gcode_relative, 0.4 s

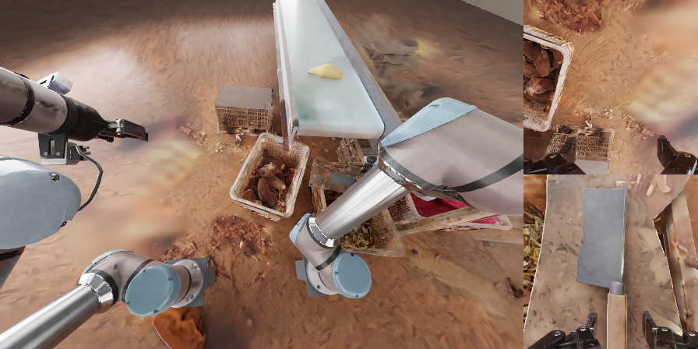R 447 -640 42, 6 -3 -100, 97 -23 7, 52. L 371 337 473, 48 -3 -88, 3 100 -1, 87. Camera 47 -1 812, 49 -6 -87, -6 -100 3

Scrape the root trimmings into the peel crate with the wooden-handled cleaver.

T1 G91 G1 X-2.1 Y1.3 Z66.2 A0.0 B0.0 C0.0 S52.5
